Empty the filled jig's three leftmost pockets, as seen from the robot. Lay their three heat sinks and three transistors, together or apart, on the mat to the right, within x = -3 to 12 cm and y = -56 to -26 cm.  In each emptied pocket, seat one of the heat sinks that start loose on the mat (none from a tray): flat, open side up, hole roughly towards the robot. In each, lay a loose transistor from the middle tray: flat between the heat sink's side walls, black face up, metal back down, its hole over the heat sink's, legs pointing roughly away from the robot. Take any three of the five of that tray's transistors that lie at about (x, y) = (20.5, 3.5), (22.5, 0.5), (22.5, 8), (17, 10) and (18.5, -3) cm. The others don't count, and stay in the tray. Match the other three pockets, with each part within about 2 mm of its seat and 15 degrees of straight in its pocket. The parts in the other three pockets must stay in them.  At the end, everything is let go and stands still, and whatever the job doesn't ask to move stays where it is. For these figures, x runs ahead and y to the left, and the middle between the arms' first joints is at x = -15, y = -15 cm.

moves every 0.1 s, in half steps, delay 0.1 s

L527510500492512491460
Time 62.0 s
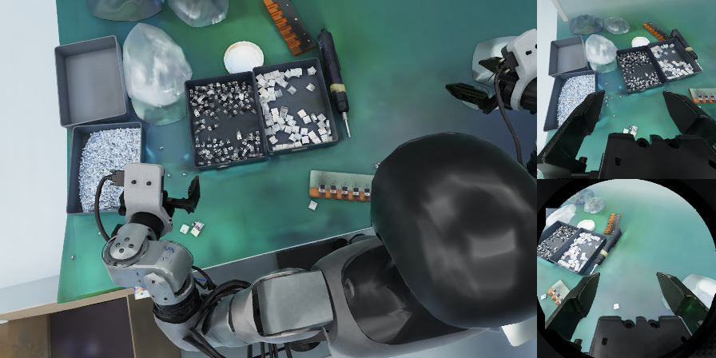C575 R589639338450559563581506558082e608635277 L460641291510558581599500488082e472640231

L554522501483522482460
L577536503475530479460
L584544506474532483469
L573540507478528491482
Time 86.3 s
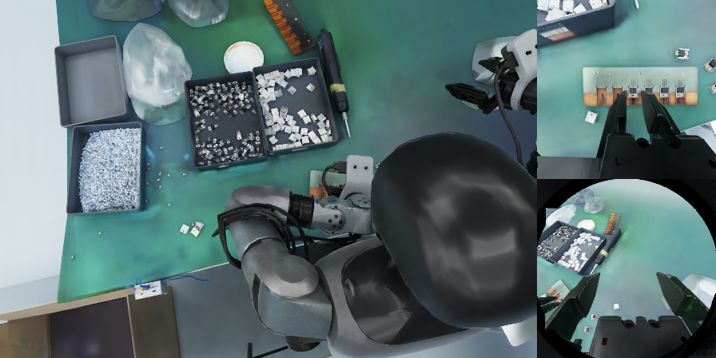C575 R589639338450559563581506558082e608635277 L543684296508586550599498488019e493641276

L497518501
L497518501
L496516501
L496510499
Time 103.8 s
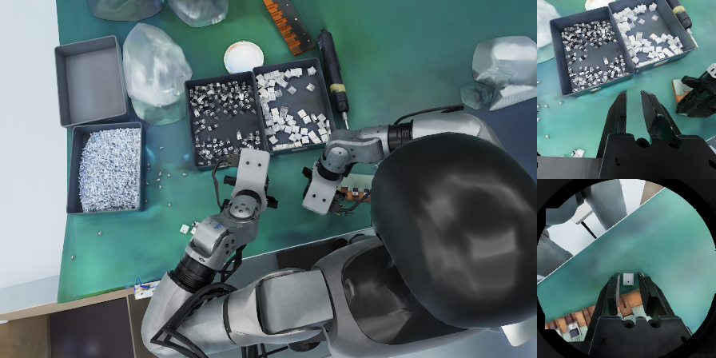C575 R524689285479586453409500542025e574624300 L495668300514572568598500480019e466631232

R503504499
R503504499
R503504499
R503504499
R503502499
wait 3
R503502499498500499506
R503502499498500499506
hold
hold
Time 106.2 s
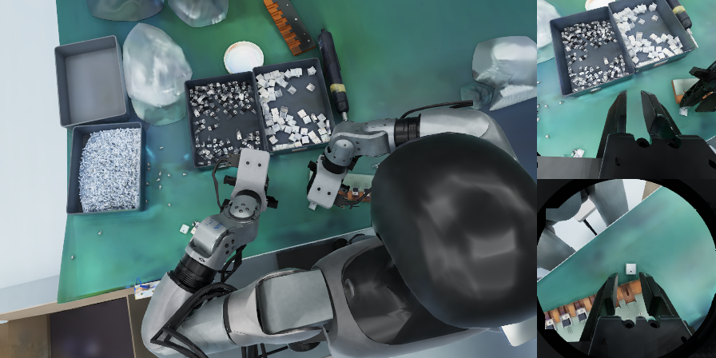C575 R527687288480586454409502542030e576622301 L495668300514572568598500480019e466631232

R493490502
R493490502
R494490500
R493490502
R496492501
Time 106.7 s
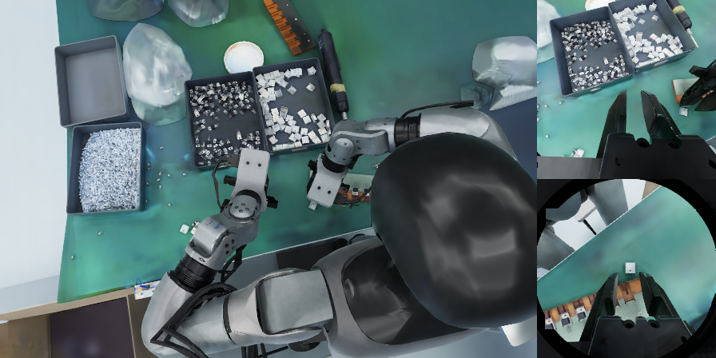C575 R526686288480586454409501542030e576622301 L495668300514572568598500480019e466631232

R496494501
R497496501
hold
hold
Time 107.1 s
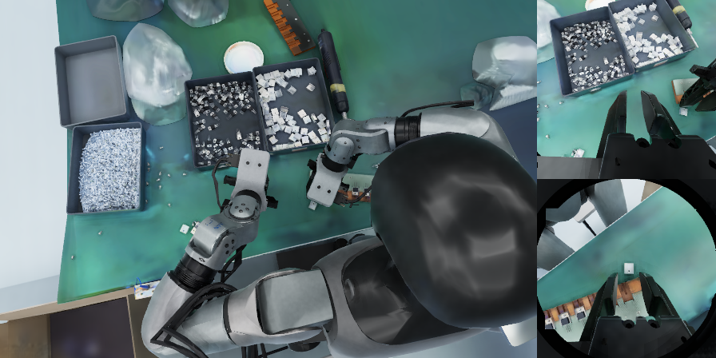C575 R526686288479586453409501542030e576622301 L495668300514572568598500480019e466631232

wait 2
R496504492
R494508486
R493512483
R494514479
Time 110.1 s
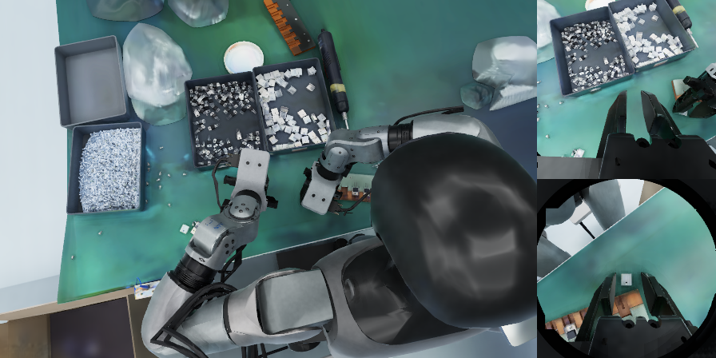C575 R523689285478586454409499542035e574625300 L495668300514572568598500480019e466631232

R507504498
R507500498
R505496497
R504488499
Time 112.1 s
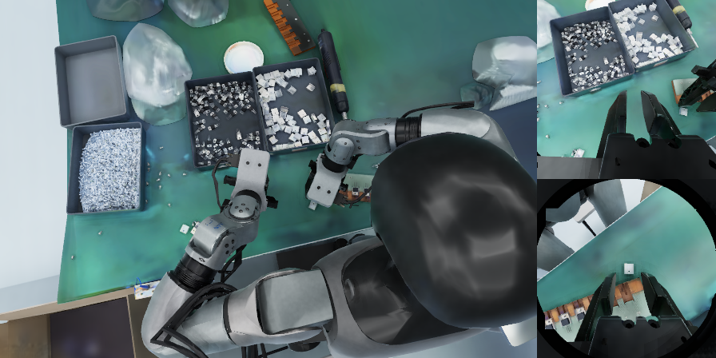C575 R526686288479586453409501542035e576623301 L495668300514572568598500480019e466631232

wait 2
R497504495
R494506487
R492510481
R491512476
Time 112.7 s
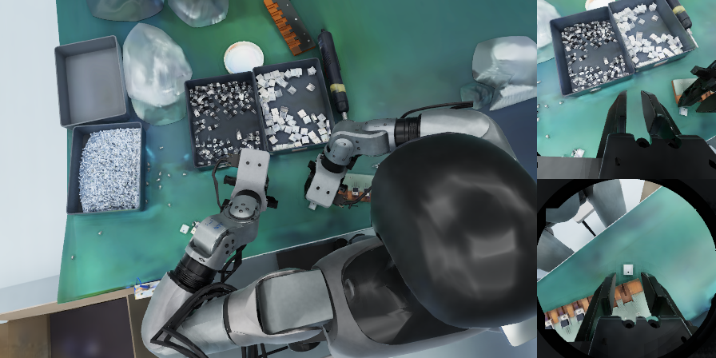C575 R525686287479586454410500543035e576623301 L495668300514572568598500480019e466631232

R497518482
R501522490
R504520495
R504518499
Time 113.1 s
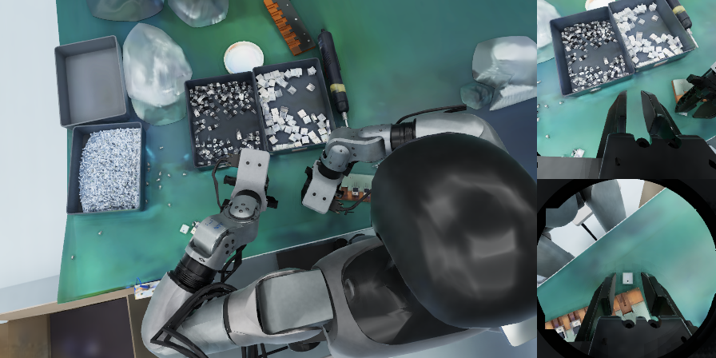C575 R524688285478586453410501543035e574624300 L495668300514572568598500480019e466631232

R503512497
R503508497
R504506495
R504506495
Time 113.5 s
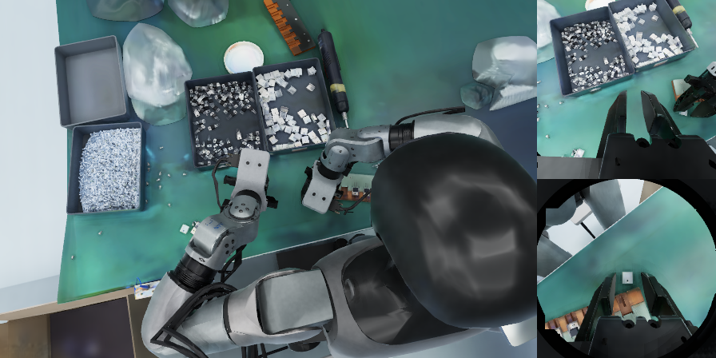C575 R524689285478586453410501543035e574625300 L495668300514572568598500480019e466631232

R504506495
R503506497
R503504497
R503504497
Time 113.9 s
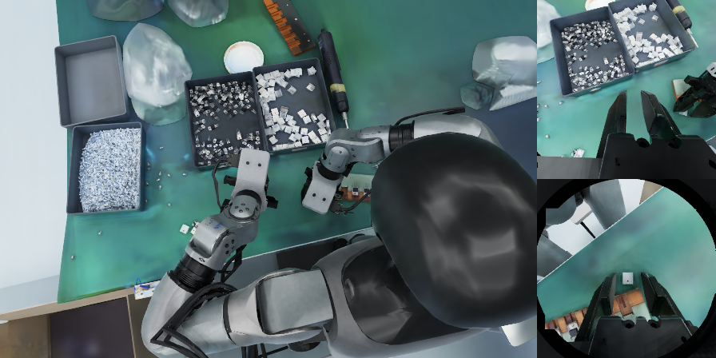C575 R524689285478586453409500542035e574625300 L495668300514572568598500480019e466631232

R503504497
R503504497
R503504499
R503504499
R503504499
R503504499
R503504499
R503504499
R503504499501498498506
R503504499501498498506
R504504501
R506504502
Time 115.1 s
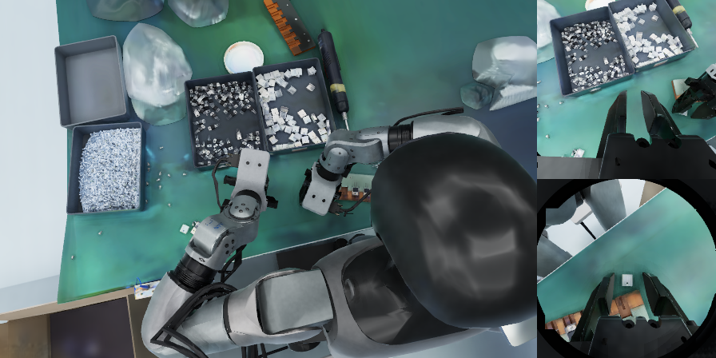C575 R523689284478586453409500541040e574625300 L495668300514572568598500480019e466631232

R504504501
R506504502
R506500502
R504494501
R504488501
R503480503
R504474514
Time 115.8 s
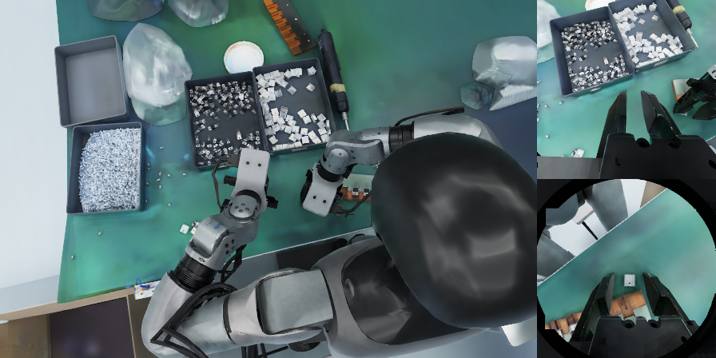C575 R525689284481586454409502542040e575624300 L495668300514572568598500480019e466631232

R502468521
R497476522
R495486517498500506500
R491490514
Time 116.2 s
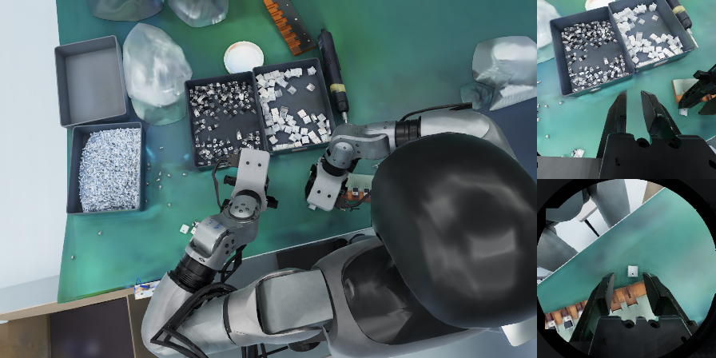C575 R527687287481587454409502541040e576623301 L495668300514572568598500480019e466631232

R491490508
R491490503
R491490503
R491490503
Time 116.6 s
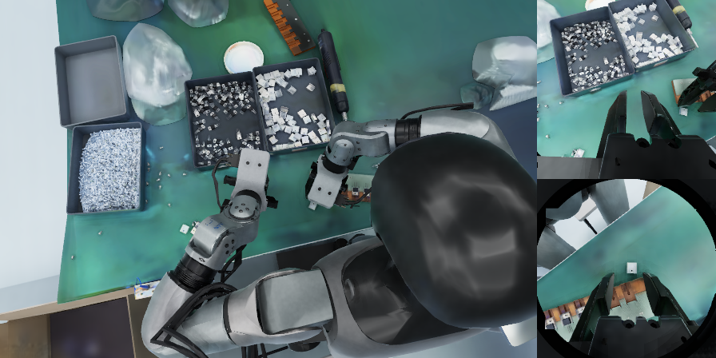C575 R527687288481587454409502542040e576623301 L495668300514572568598500480019e466631232

R491488503
R493490502
R495494503
R497496503
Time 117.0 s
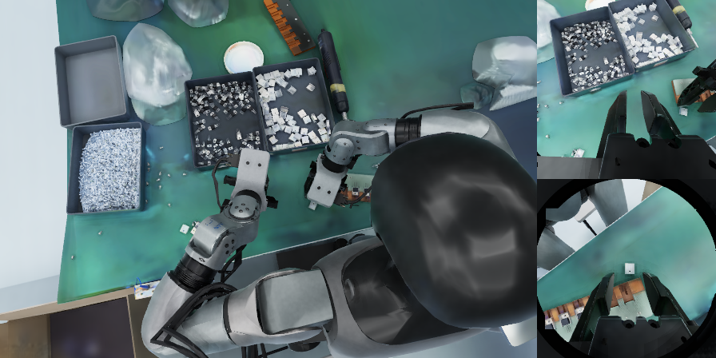C575 R526686288480586453409501542040e576623301 L495668300514572568598500480019e466631232

hold
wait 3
R498504493
R494506486
R492510481
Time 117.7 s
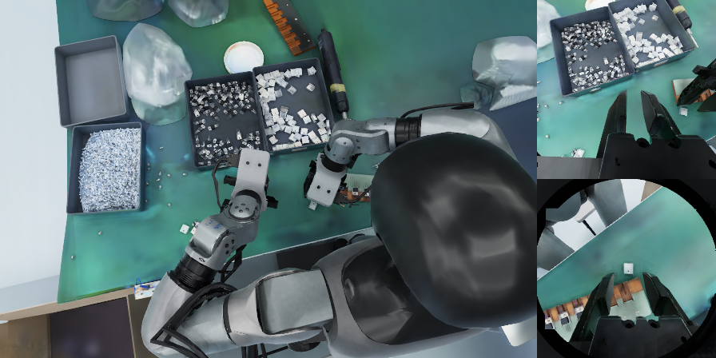C575 R525686288479586454409501542040e576623301 L495668300514572568598500480019e466631232

R493514477500502500500
R499520485
R503522490
R504520495
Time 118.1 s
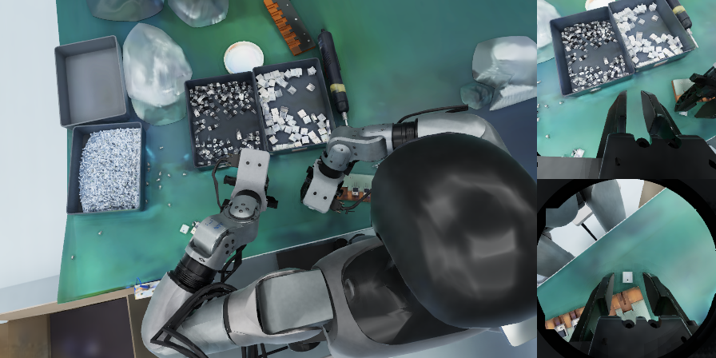C575 R524687285478586453410501543040e575624300 L495668300514572568598500480019e466631232

R503518497
R503512497
R503508497
R504506495
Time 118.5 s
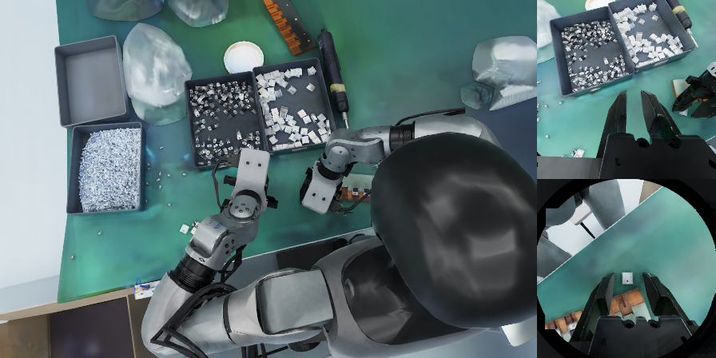C575 R524689285478586453410500543040e575625300 L495668300514572568598500480019e466631232

R503506497
R504506495
R503506497
R503506497
R505506497
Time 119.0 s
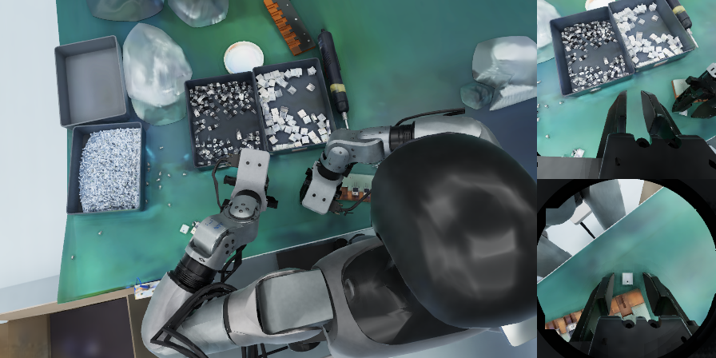C575 R524689285478586454410500543040e575625300 L495668300514572568598500480019e466631232

R505504497
R505504497
R505506497
R504506499
R504504499
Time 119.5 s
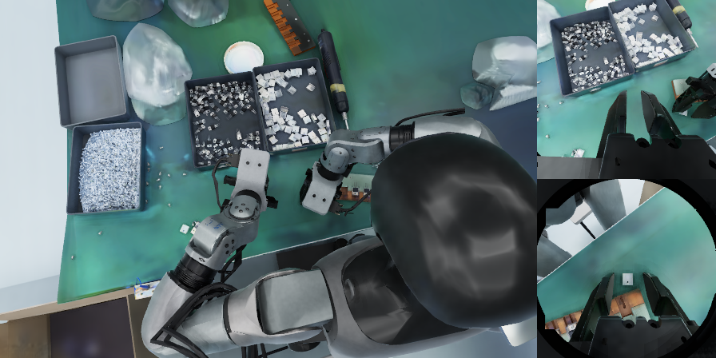C575 R524689285478586454409500542040e575625300 L495668300514572568598500480019e466631232

R504506499
R504506499
R504504499499500497467 L500500500500500500506
R504504499499500497467 L500500500500500500506
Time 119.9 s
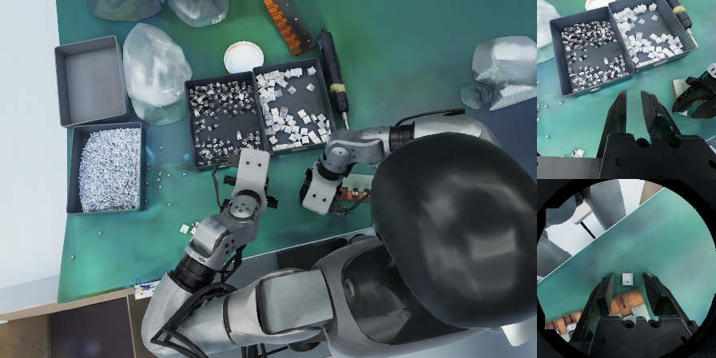C575 R524689284478586453409500542028e575626300 L495668300514572568598500480021e466631232

R502504501501502498480
R504504501501502498494
R504504501501502498494
R503504503501502498494
R503504503
R503504503
R504502501
R502498501
R501494503
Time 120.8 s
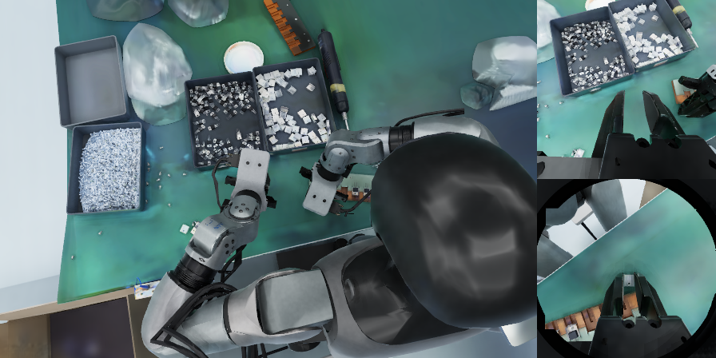C575 R524689284478586453409500542014e575626300 L495668300514572568598500480024e466631232

R501490503
R501484503
R501478504
R498462508490522497490
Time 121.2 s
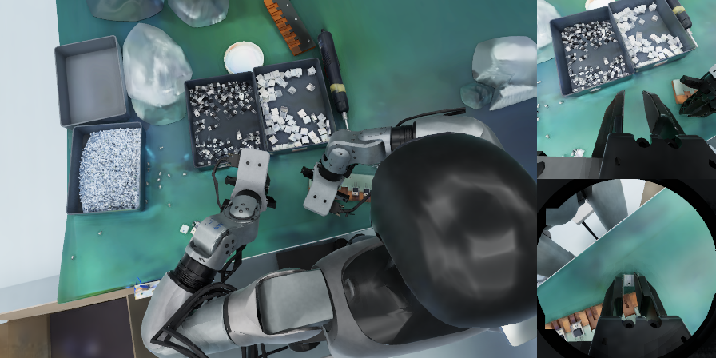C575 R525688284480587454410502543014e576625300 L495668300514572568598500480024e466631232

R496446511481542494490
R501438517469566492490 L517494505497500482500
R500434519461578492490 L536488512495502463500
R500436521454586492490 L555476520489504436500
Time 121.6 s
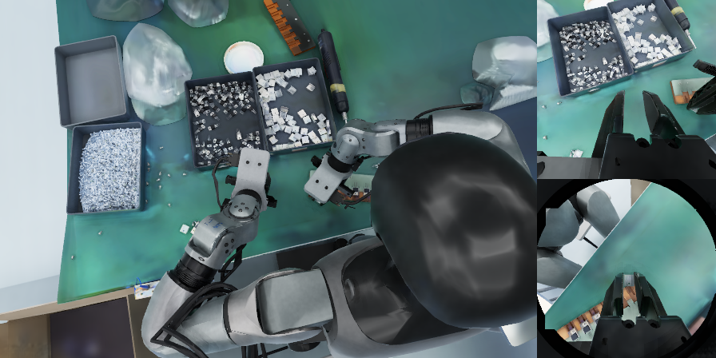C575 R527681288469581451430515570014e583622300 L498667301520571567598491480024e466632233

R500436521451586495490 L564468523484506419500
R503438524450586499490 L568460524479508407500
R502436528449584501490 L569460522478512403500
R501434530448584504490 L568460517477516402500
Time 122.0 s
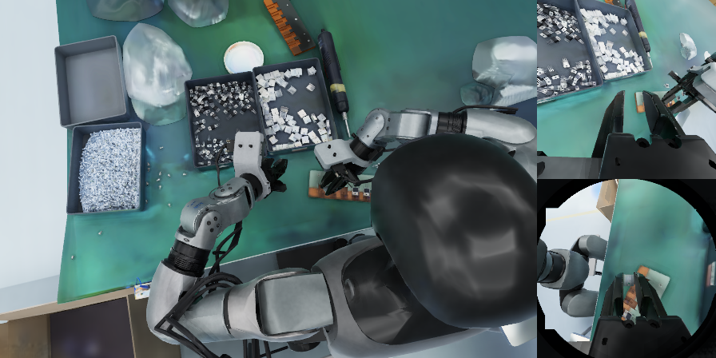C575 R530673292446569453476542588014e593622297 L510661306557556559579442478024e468635238

R500434532449584509490 L564460516478518403500
R504434533451584516490 L565460514482520404500
R503432537452584518490 L563462512487520403500e560560549
R504428539456584526490 L562466511493520412500e565552546
